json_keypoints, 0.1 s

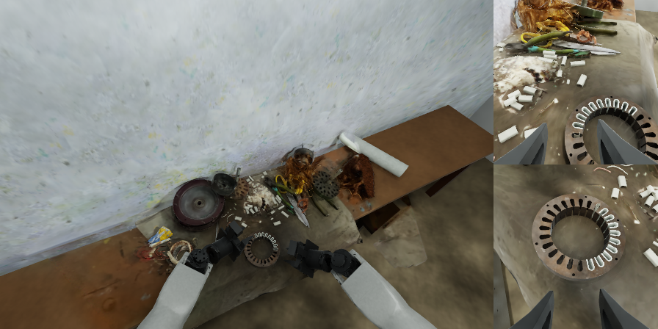R 413 -82 87, 31 65 -69, 94 -32 13, 38. L 481 67 113, 59 -69 -42, -77 -64 -1, 41. Base. Camera 160 59 958, 60 1 -80, 0 -100 -1
{"right": {"points": [375.6, -160.1, 169.8, 386.0, -72.3, 83.6, 440.7, -90.7, 91.1]}, "left": {"points": [410.1, 150.4, 163.1, 457.1, 47.4, 112.8, 504.1, 86.9, 113.3]}, "base": [0.0, 0.0, 0.000]}

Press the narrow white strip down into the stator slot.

{"right": {"points": [374.9, -163.7, 171.6, 382.2, -74.8, 84.9, 443.4, -95.6, 93.2]}, "left": {"points": [406.2, 153.4, 163.4, 451.3, 49.4, 112.3, 500.9, 91.1, 112.2]}, "base": [0.0, 0.0, 0.001]}
